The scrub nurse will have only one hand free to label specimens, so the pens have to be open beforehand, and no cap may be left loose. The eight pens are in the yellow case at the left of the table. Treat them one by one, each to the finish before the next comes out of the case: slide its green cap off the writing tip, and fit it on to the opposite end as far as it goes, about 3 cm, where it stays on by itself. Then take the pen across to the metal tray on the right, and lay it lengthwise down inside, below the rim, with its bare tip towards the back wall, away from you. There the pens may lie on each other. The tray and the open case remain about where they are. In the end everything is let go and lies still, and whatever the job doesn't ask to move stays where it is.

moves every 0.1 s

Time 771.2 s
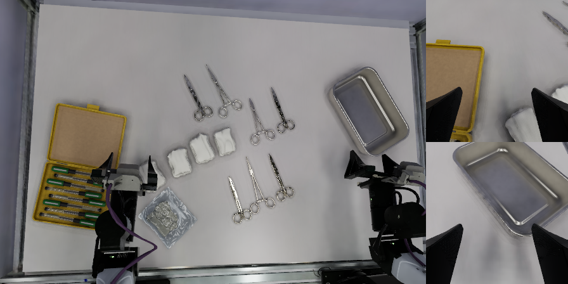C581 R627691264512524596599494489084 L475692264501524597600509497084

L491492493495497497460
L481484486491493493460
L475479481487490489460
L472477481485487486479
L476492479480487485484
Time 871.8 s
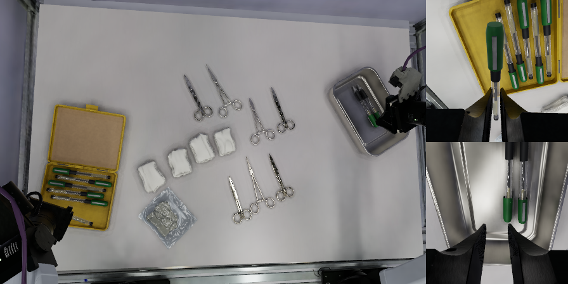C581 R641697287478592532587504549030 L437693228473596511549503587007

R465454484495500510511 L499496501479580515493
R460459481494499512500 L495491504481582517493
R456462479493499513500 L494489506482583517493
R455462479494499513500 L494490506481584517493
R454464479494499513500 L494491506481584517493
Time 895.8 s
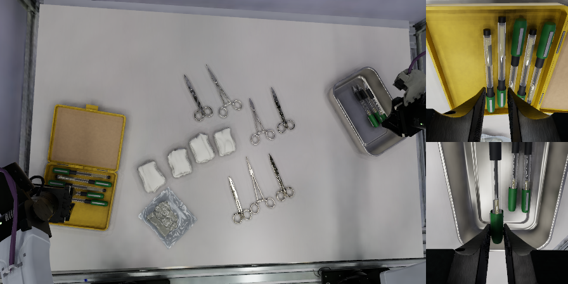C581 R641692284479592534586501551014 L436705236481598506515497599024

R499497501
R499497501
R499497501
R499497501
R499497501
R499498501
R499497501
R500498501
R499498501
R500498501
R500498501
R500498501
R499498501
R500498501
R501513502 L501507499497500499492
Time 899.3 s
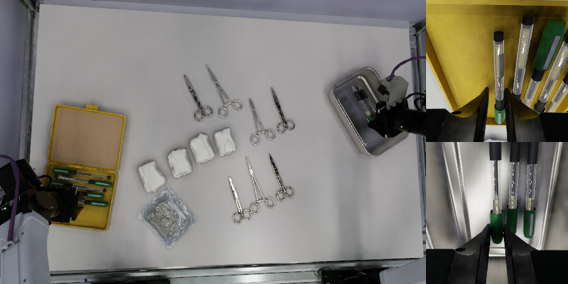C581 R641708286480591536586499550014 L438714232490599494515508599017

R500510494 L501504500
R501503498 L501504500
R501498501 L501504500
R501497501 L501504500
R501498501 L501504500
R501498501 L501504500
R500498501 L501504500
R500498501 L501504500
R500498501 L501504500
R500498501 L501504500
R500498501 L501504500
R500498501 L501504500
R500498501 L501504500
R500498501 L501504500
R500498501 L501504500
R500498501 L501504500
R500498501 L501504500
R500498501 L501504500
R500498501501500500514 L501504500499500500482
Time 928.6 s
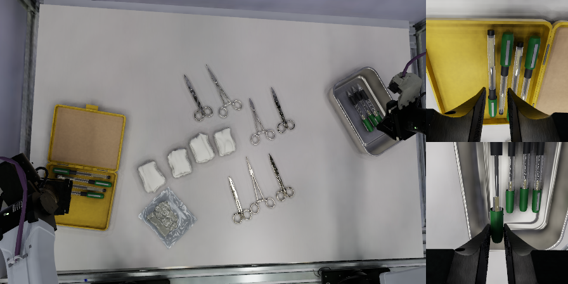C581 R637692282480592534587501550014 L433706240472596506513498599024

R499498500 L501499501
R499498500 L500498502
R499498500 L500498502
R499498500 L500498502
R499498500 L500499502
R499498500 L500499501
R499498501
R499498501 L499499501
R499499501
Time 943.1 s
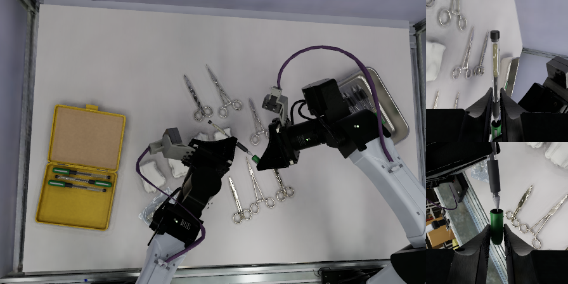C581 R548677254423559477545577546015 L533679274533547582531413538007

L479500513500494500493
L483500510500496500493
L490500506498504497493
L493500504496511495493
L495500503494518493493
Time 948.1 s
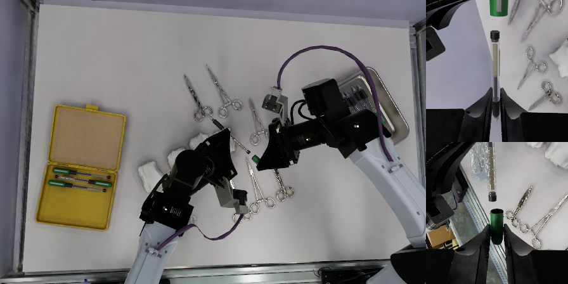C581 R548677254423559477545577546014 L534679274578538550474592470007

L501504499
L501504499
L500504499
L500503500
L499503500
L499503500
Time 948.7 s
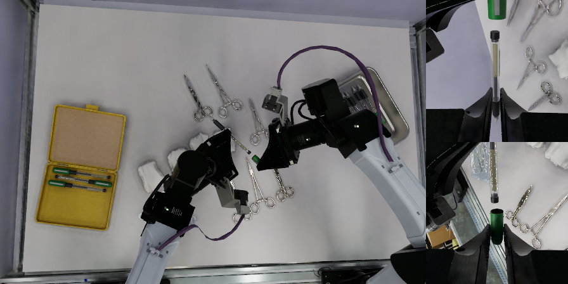C581 R548677254423559477545577546014 L535680274577538550474592470007

L499502500
hold
hold
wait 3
L506500496500503499493
L512500492500504499493
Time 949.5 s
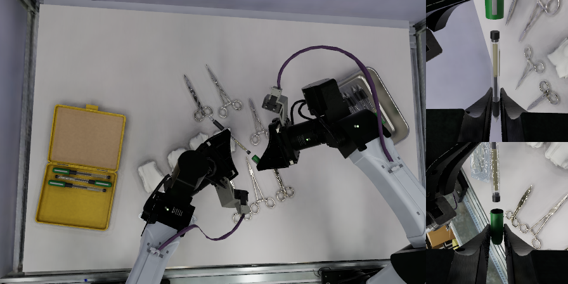C581 R548677254423559477545577546014 L535680274577539550473591470007

L516500489500506499493
L518499487500506499493
R499500502501500501490 L520499482499507498493
R497498505502500503490 L523499477497507497493
R494496508504500505490 L528499470496509495493
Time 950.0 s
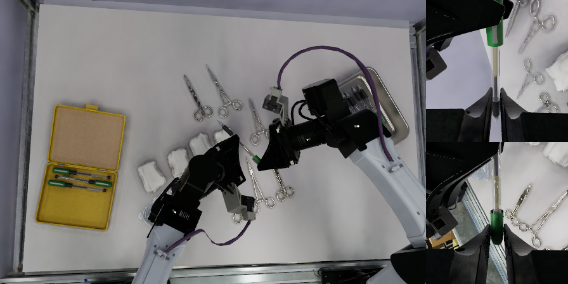C581 R549678254423560477546576545014 L540681270579539546472591471007

R491495511506500507490 L531499464495511494493
R491495511506499507490 L525498468495510494493
R489494513506499508490 L523498468495511494493
R488493514507499509490 L524497465495514494493
R487493516508499509490 L527497461495516494493
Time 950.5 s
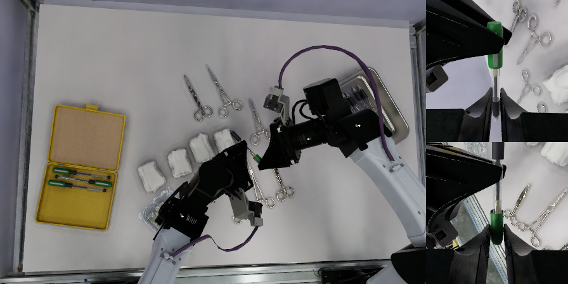C581 R549678254423560478547576545014 L545681267581539544473591469007

R486493516509499510490 L527496461496516494493
R485492517509499510490 L529496458495518494493
R484492518510499511490 L531496455495519494493
R483492519510499511490 L532496453495520493493
R482492520511499512490 L534495451494521493493
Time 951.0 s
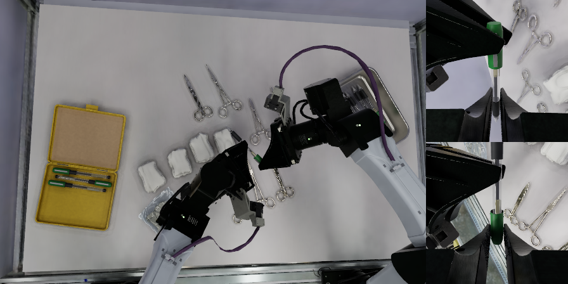C581 R550678254423560478547576544014 L545681267580539545473591469007

R482491521511499512490 L535496449494523493493
R481491522512499512490 L537495446494524492493
R481491522512499513490 L537495445494525492493
R481491522512498513490 L537495446494525492493
R481491522512499513490 L537495446494525492493
R481491522512498513490 L537495446494525492493
R480491522512499513490 L537495446494525492493
R480491522512498513490 L537495446494525492493
R480491522512499513490 L536495446494525492493
R480491523513498513490 L536495446494525492493
R480491523513499513490 L537495446494525492493
R483492518510498511490 L526496458495518494493
R487494513508499508490 L516497470497512495493
R488495511507498508490 L513497474497510496493
R491496506505499505490 L504498485499504497493
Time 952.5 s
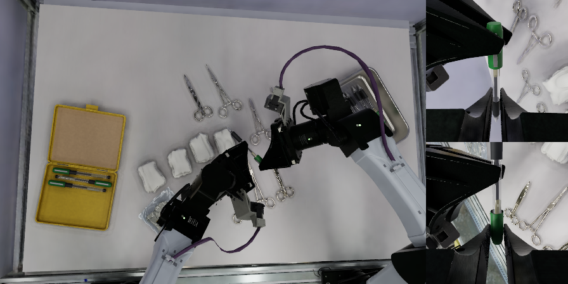C581 R550678254424560478547576544014 L545681267580539545473591469007

R494498502503499503490 L494498496500498499493
R495498500502499502490 L491499500500496499493
R495499500502499502490 L492499499500497499519
R496498499 L492499498500497499519
R496499499 L493499498500497499517
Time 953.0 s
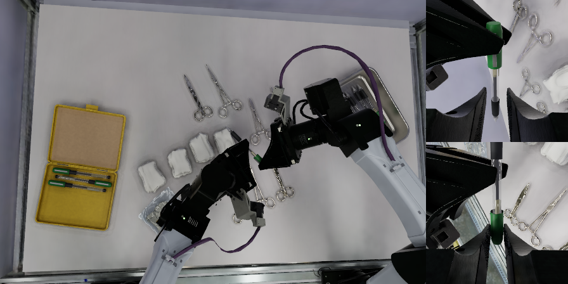C581 R549678254423560478547576545014 L545681267580539546473591469023

R496499499 L493498497
R496499499 L494497498
R496499499 L494497497
R496499499 L496496498
R506499501 L486489493
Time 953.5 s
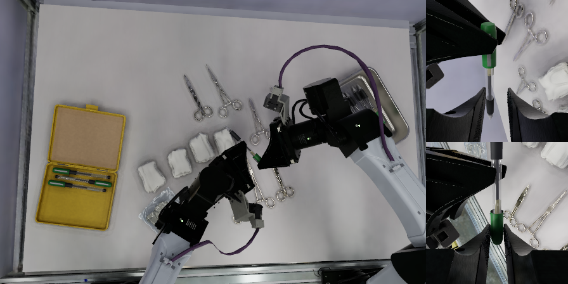C581 R549678255423560479546576546014 L543681266579540547473591468024

R516499504 L476483487
R520499505 L474484486
R526498507499501500490 L470484483
R530498508499502498490 L470490480498503501500
R526497507 L473500480496504503500
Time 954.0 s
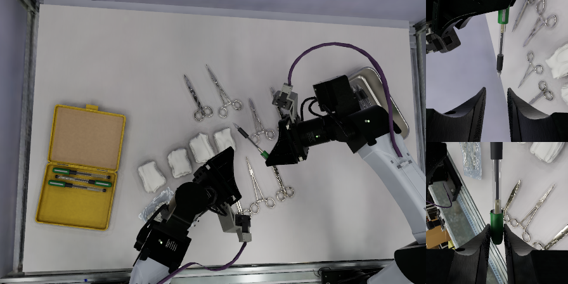C581 R555678257423561480547575547014 L533671261578534552478593471024

R529497508500502497490 L483505484477495492500
R532499508501503495490 L495510490459487481500
R538501509502504492490 L501515493442479471500
R542501511503505491490 L503509497434473465500
R544499510504505490490 L503504500431469462500
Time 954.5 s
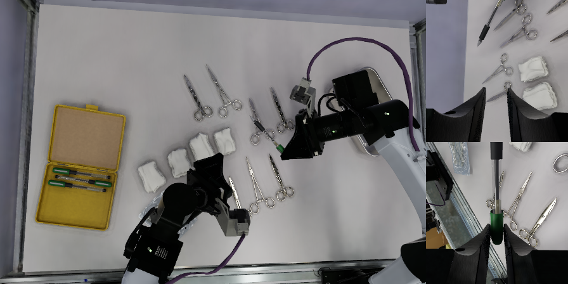C581 R565679261425565484552571547014 L529671258577536552511573432024

R544497509504505490490 L503506498428468461500
R544495508505505490490 L503507496426468460500
R543494507505505489490 L504507495426468459500
R543495507505505489490 L505505496426468459500
R544497506505505489490 L506502496427468459500
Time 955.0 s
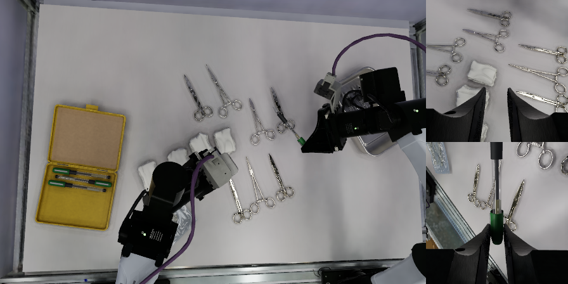C581 R578679265431572494561563548014 L529673258574542553562489422024

R545498506505505489490 L507499497428468458500
R545498506505505489490 L507497497429468458500
R545499504504504488490 L507495498429467458500
R545500503503504488490 L506495500430467458500
R541500501503504489490 L491498500446474472500
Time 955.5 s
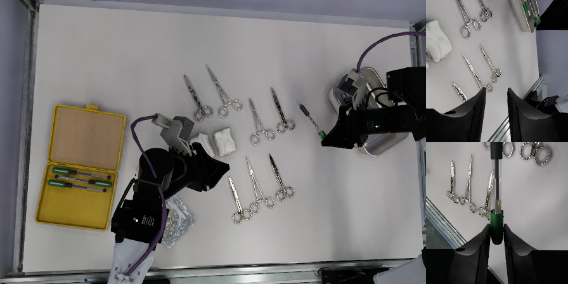C581 R590679269438578502569553549014 L529672258573546550561423483024

R538499501503503490490 L474504498461481486500
R535497501503503491490 L461508496473488498500
R526498499502502493490 L469507493482494502500
R527499499502502493490 L469502491486496505500
R529499500502503492490 L467499491488497507500
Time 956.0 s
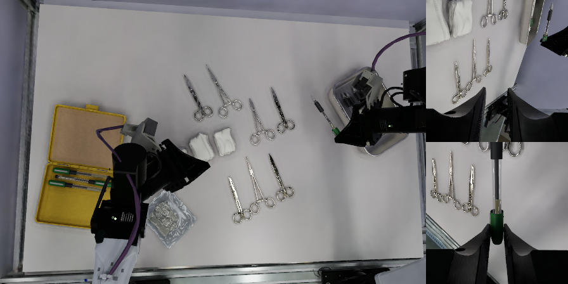C581 R600680272444583509574545549014 L517676257566558548551419528024

R531499500502503492490 L462499492488497508500
R535499501503504491490 L457502492487495510500
R537500502504504491490 L456507489485495511500
R533499501503503492490 L464508489486496510500
R535500501503503491490 L461509489485494512500
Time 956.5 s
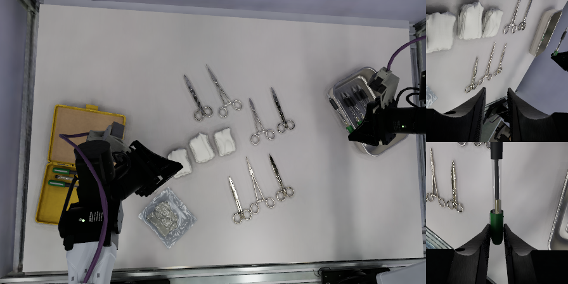C581 R608680273450585514579538548014 L502675256556569546553428544024

R537501502504502490490 L459512489484493513500
R532501502503502492490 L466511490486495511500
R535500503505502491490 L462514490484493511500
R538500504505502490490 L460516489482491512500
R532500503505502491490 L467513491485493510500
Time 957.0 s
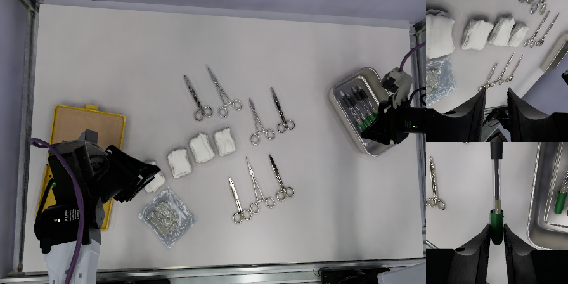C581 R617680275456588518582531549014 L489678254542581540554442560024

R535501504505502491490 L463513491485492511500
R537501504505502490490 L460513490485491512500
R531501503504502492490 L467511492487493510500
R534502503504502491490 L462513491486491512500
R536502503504502490490 L461514490485490512500
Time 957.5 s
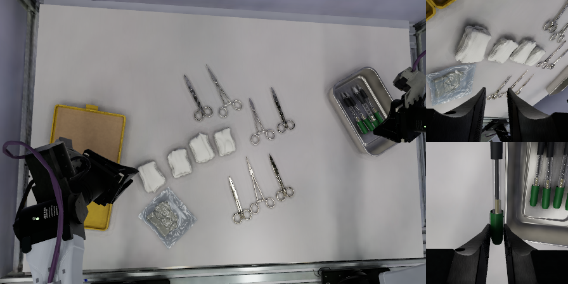C581 R627681278463590525584521549014 L475682252525591533550458576024

R531502502504501491490 L466512491487491510500
R535503503504502491490 L461514492487489511500
R537503503504501491490 L460515491486488512500
R532502502504501492490 L464513492487489510500
R534504503504501491490 L460515492488488511500
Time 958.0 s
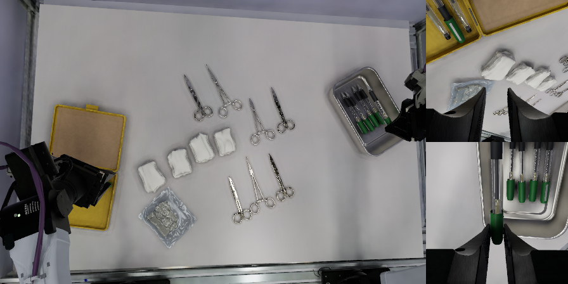C581 R636682280470590530586512550014 L462686249509596526543473586024

R535506503504501491490 L459517491488487512500
R532505503503501491490 L462516492489488511500
R533507503503501492490 L459520492489487511500
R533509503502501493490 L458523494490487512500
R532511503501501494490 L458524495491487512500
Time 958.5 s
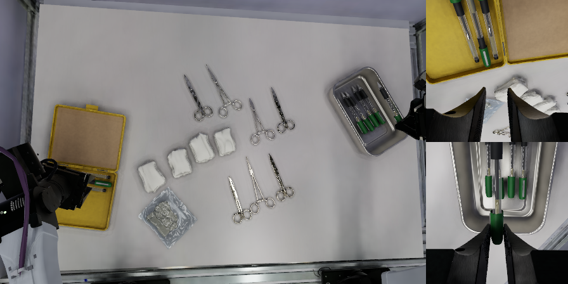C581 R645683282475590535586504551014 L448692247493598517531486594024

R526511501500501495490 L469519496493491509500
R522515500498501497490 L477522495493493507500
R518517500498501498490 L483524493493494505500
R517520500497502498490 L485528492493494504500
R516521500497502498490 L486527491493495504500
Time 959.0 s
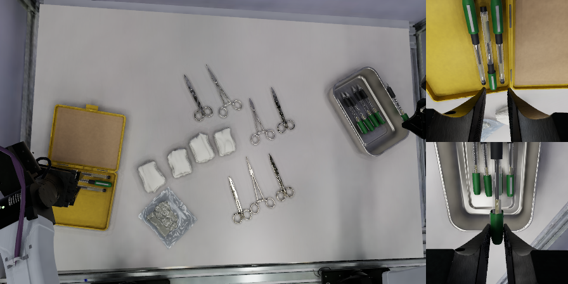C581 R649683283477590538586500551014 L441697247484598513523491597024

R515522499496502499490 L487523492494496503500
R513522498496502499490 L488520493494496503500
R513522497495502499490 L489519493494497503500
R513521497496502499490 L491519492494497502500
R513520497496502499490 L492519491493497502500
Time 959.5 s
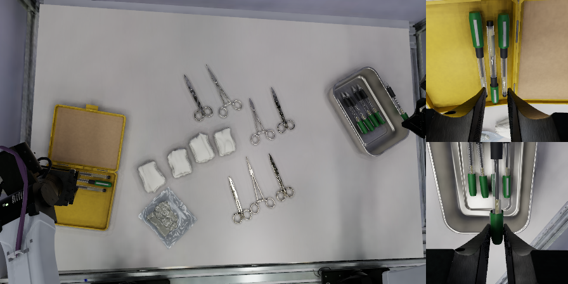C581 R650685283478590538586499552014 L439701247480597512520492598024

R513520497496502500490 L492518491494497502500
R512519497495502500490 L493516491494498501500
R511519496495502500490 L495514491494498500500
R510517497495502500490 L495511491494499500500
R509515497496502500490 L496511491494499500500
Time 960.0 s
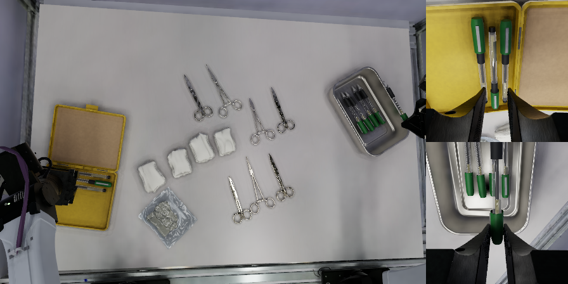C581 R651687283478590537586500552014 L437703247479597512518492598024

R509514497496502500490 L497510491493500500500
R508512497497502500490 L497510491493499500500
R506507498 L498509491494500499500
R503502499 L499505493496500499500
L499500495
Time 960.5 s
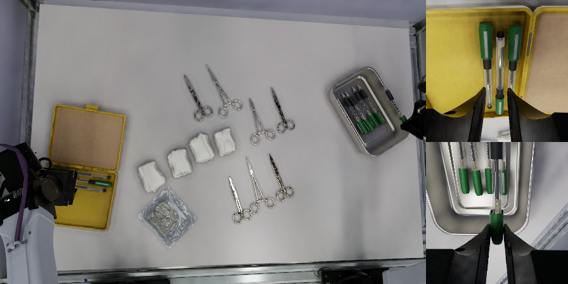C581 R653690283478591535587502550014 L436706245479597507517497598024

L501499497
L501499498
hold
hold
L500498502
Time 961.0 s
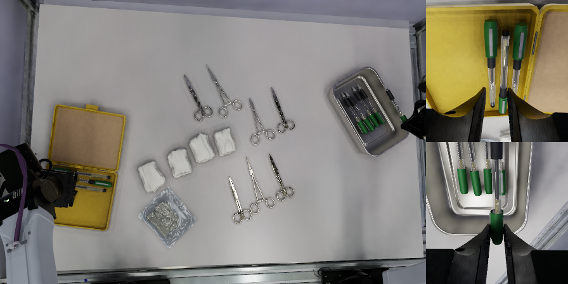C581 R654690283478591535587501550014 L437706244480598505517498599024

L500498502
L500499502
L500498502
L500498503
R500498500 L500498503
R500498500 L500499502
R500498500 L500499502
R499498500 L500499502
R500498500 L500499502
L500499502
R500498500
R500498500
hold
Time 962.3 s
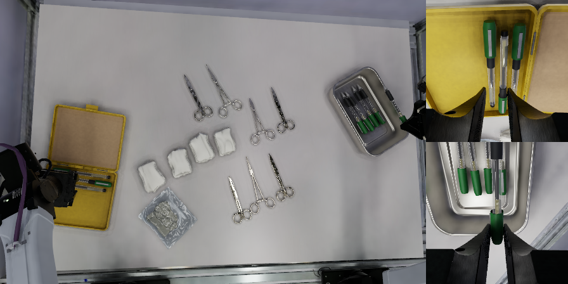C581 R654691283478591535587502550014 L437706244479598506518498598024

R498513499500501499490 L501508498497500499490
R497525498500502499490 L502515496495500498490
R497526498 L503516496495500498493
R499523501501503499490 L503518494494500497500
R501516508504503499490 L503515495495500498500
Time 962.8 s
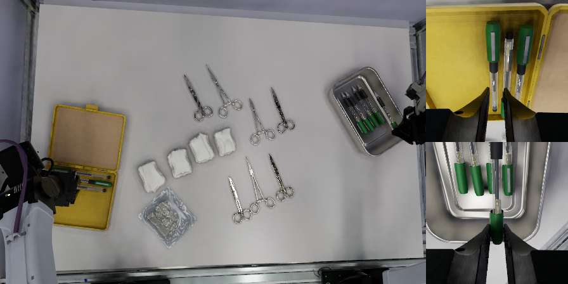C581 R653699280479592533587503549014 L437709243482598501518502598015

R500518508503503499490 L502515494495500498500
R499517506502503499490 L503514495495500498500
R500515506502503499490 L502512495496500498500
R499515505 L502511496496500498500
R498515504 L502510496497500499500
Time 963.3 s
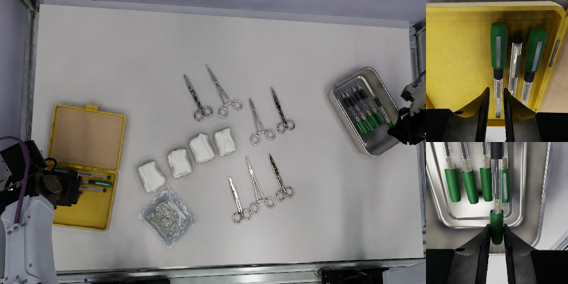C581 R654704281480591535588501548014 L438713242484599497518506598015

R498515504 L502510496497500499500
R498515503 L502509496497500499500
R497515502 L501508496
R497516501 L501507496
R497515501 L501506497
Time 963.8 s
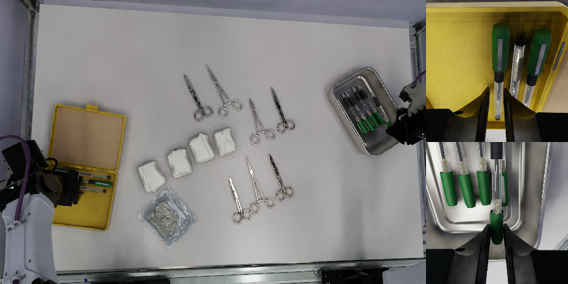C581 R654706281481591537588499548014 L438714241485599496518507598015

R497513501 L501506497
R497512501 L501506497
R496513500497501501490 L501506497
R496513500497501501490 L501506497
R496512500497501501490 L501506497
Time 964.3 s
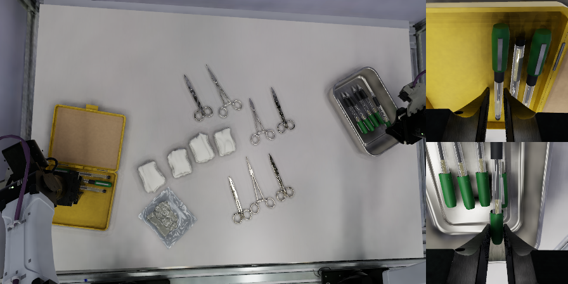C581 R654706282481591537588499547014 L438714241485599495518507598015

R497511500497501501490 L501506497
R498507500 L501506497
L501506497
R501498501 L501506497
R501497502 L501506497
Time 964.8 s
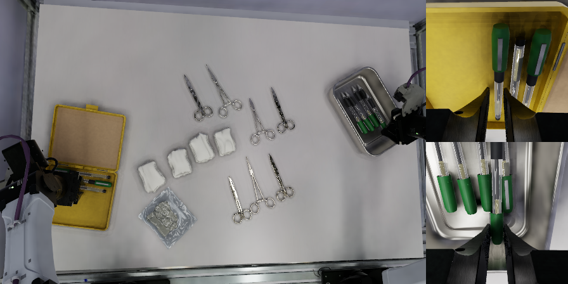C581 R653709281480592535588501547014 L438714241485599495518507598015

R501498501 L501506497
R501497501 L501506497
R501497501 L501506497
R500498501 L501506497
R500498501 L501506497
R501498501 L501506496
R501498501 L501506497
R500498501 L501506497
R500498501 L501506497
R501498501 L501506497
R500498501 L501506496
R501498501 L501506497
R500498501 L501506497
R500498501 L501506497
R500498501501500500514 L501506496498499499484
R500498501501500500508 L501506496498499499484
R500498501501500500507 L501506495498500499491
L502506495497500499493
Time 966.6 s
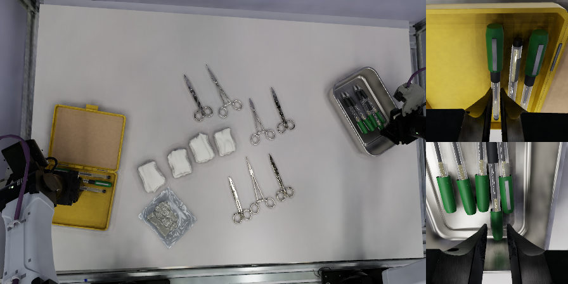C581 R653709282481592535588501547022 L438714242485599496518507598007

L502505495497500499493
L502505495497500499493
L501505495
R499486499 L501481495502500502493
R497474499 L501457495507500504493
R494467498 L501443496511500506493
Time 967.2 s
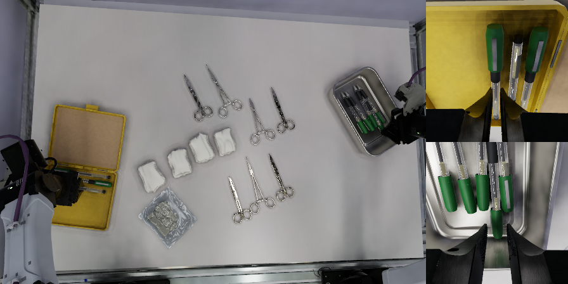C581 R653707282481591535588501547022 L438711242484599497518505598007

R492464498 L500433497516500508493
R489467495 L501436498516500509493
R489479493 L502456496511500506493
R484479490495501503500 L503476494500522507493
R480476489494501505500 L501490494491543510493
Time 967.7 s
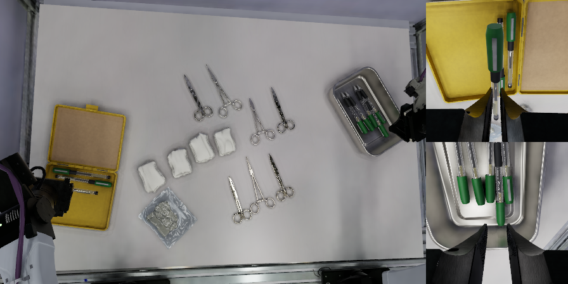C581 R650697282481591537588500547022 L438693242475596513525493597007

R474471488493501507514 L500494496485562514493
R469467487493501509514 L500494499482573516493
R464470485492500510511 L499495499481578517493
R459474482491500512500 L497495497480580518493
R456478481490500513500 L496494497480581518493
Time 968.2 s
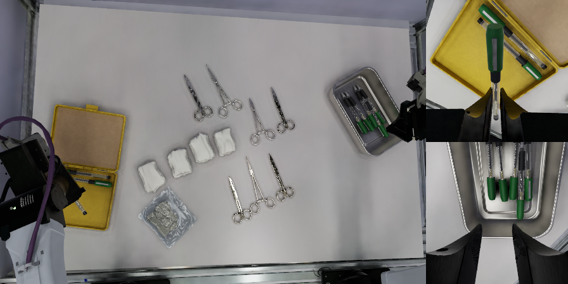C581 R641686281475591532588508547036 L439693242473595516588517545007

R455480481489499514500 L495493498480582519493
R455481481490499514500 L495494499480582519493
R455482482490499514500 L496496498480582518493
R453487480489499514500 L510496501486568513493
R453487481489499513500 L523492508494554506493
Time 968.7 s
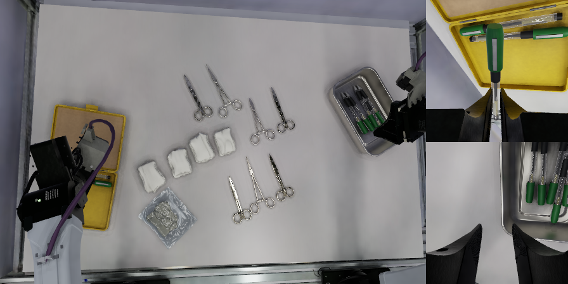C581 R627680277464590524585521548036 L440694242475595518584531455007

R453487482490498513500 L535487515501542501493
R453488482490498513500 L540487517505535497493
R454489482490498513500 L543489516506531495493
R454489482490498513500 L545490515506530493493
R454490483490498514500 L546491515508529493493
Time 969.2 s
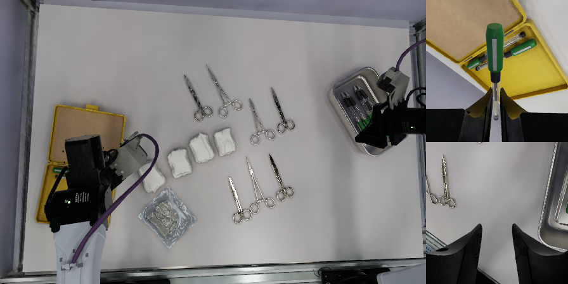C581 R611677273454587515580534549036 L453691249486595529558531425007

R454490484490497514500 L546491515509529492493
R454491484490497514500 L546491516511528492493
R453492484489496513500 L547491516512528492493
R453495483489496513500 L548491517513528492493
R453496483488496513500 L548490517514528492493
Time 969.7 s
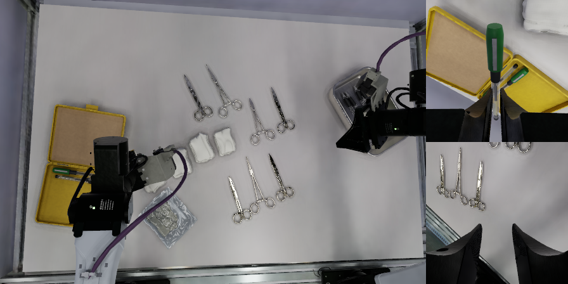C581 R598673269445583508574545551036 L466690254501593538536535413007

R454499484487496513500 L548489518515528492493
R455501484487496513500 L548488518516527491493
R455503485487496513500 L550487518518527491493
R455505485487496512500 L551487518519527491493
R455506486487496512500 L552485518520527491493
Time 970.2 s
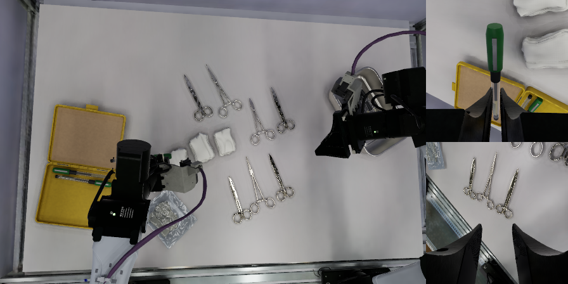C581 R581670263435576497564557551036 L483689260520586547509547412007

R455507486487495512500 L552483519521526491493
R455508487488495512500 L554482519522526491493
R455508489489495512500 L555481518524525491493
R455508490490496512500 L557480518525525491493
R455509490490496512500 L557479518526524490493
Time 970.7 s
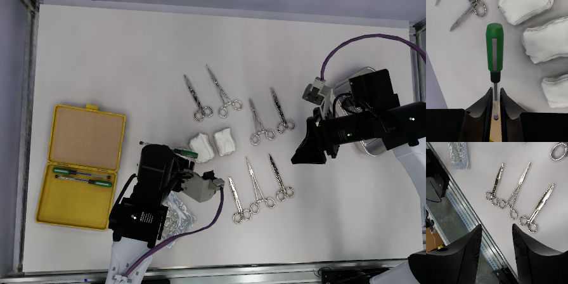C581 R568671259429569488556566551036 L498689266537576554490561421007

R467510493491497509500 L543478515521518491493
R469513492490497509500 L544479514520517492493
R469516491490497508500 L547481513520517492493
R473516492490498507500 L542487509517515493493
R471519490491498506500 L545490506517515493493
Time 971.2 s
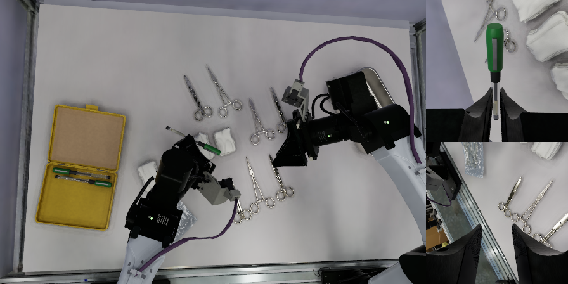C581 R557671257424563483548571551036 L513685271551562559479576439007

R472522490491499504500 L543487506518514493493
R475524491492500503500 L544484506519514493493
R481520493492500502500 L541484502517512493493
R489517495493500502500 L534484500515510494493
R495513497493500502500 L529485498513508494493
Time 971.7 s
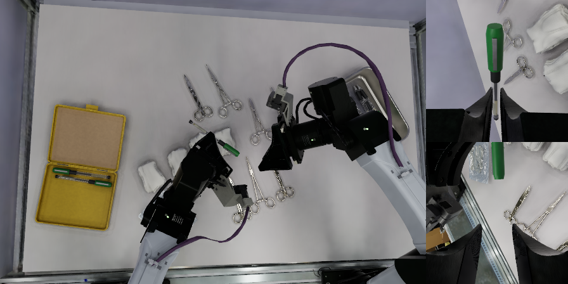C581 R549674255423561481546573550036 L525685273560552560474585454007

R497513497493500501500 L524486497512506495493
R498513495493500501500 L519489497510505495493
R498514495493499501500 L515490497509504496493
R499513495493499501500 L514490498508504496493
R499509496495499501500 L513490498508503496493
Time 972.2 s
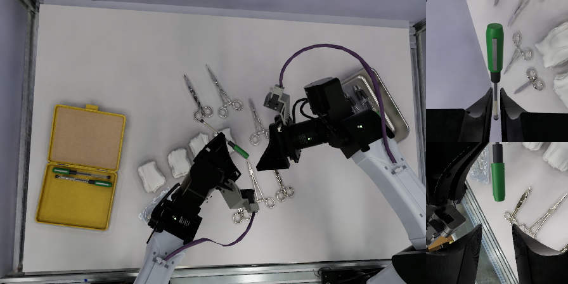C581 R548677255423560479546576547036 L532683273565546561473589463007

R500504497 L514491497507503496493
R501498498 L512492496506503497493
R501497499 L508492497505503497493
R501497499 L505492498505502497493
R501497500 L504492498504502497493
